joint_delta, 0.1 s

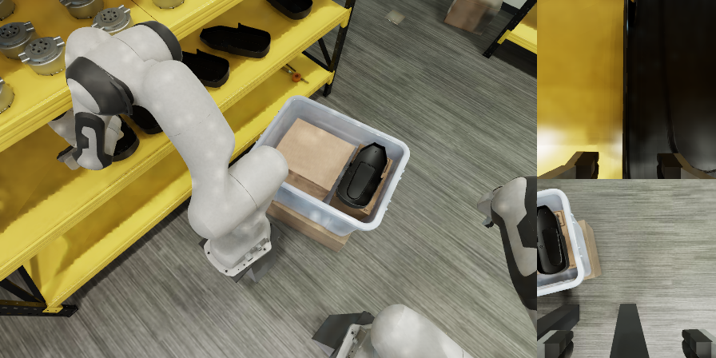R joints 1 -38 0 -158 0 120 46, 332 -246 730, 0 1 -100, -1 -100 -1, 78. L joints 87 38 16 -119 -32 159 87, -162 819 451, 0 12 -99, 100 -4 0, 40. Camera -146 26 1377, 31 29 -91, 68 -73 0

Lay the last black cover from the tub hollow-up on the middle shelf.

L536485461483474540535501
